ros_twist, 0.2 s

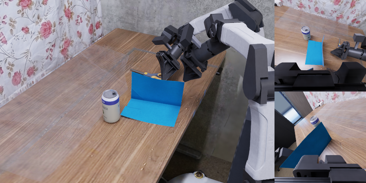R 423 -199 77, 32 80 -51, 71 -56 -43, 0. L 305 -102 189, 72 -2 -69, 14 -97 17, 49. Camera 112 775 732, 33 -75 -57, -91 -41 0

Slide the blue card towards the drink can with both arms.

right_twist: {linear: {x: -0.005, y: 0.019, z: -0.012}, angular: {x: 0.06, y: 0.02, z: 0.10}}
right_gripper: {position: 0.000}
left_twist: {linear: {x: 0.002, y: -0.023, z: -0.025}, angular: {x: -0.01, y: 0.03, z: 0.00}}
left_gripper: {position: 0.048}
